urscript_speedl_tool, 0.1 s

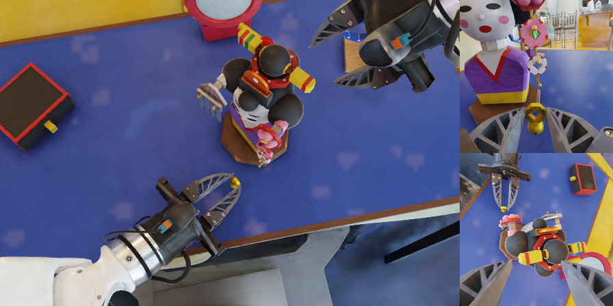R 127 516 307, -52 85 8, -58 -42 70, 46. L 0 772 222, 74 20 64, 64 9 -76, 18. Camera 1036, 0 94 34, 100 0 0

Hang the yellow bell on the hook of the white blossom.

speedl(in_tool([0.000, 0.000, 0.000, 0.00, 0.00, 0.00]), a=5) # right
rq_move(110) # right
speedl(in_tool([0.005, 0.018, 0.015, -0.02, 0.04, -0.08]), a=5) # left
rq_move(255) # left
